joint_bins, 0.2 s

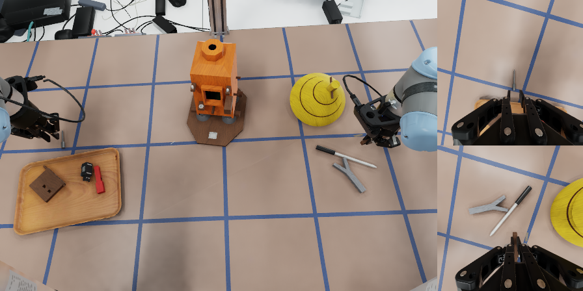R joints 70 -73 118 -135 -90 -128, 512 -424 50, -3 0 -100, 96 29 -3, 10. L joints -62 -112 -107 -49 90 12, 564 517 67, 0 0 -100, 25 -97 0, 25. Camera 166 -19 798, 42 4 -91, -3 -100 -5

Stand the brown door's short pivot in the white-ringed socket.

128 130 128 125 128 128 1 128 128 128 128 128 128 73
